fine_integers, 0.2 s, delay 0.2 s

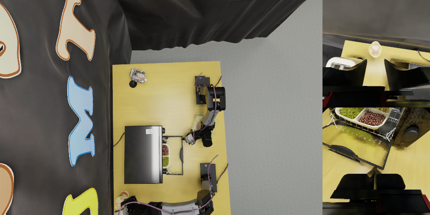R 151 35 40, 88 31 -37, 35 -93 7, 0. L 519 390 221, 82 12 -56, 15 -99 1, 56. Camera 294 -48 1384, 0 -11 -99, -100 4 0
15067,3508,4022,-24368,-5034,-16648,0,51898,38998,22147,-27068,-2128,-14446,5604

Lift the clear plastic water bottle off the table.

21769,4094,14024,-23853,-2868,-18028,0,56606,39949,21069,-27038,-2118,-14587,5620
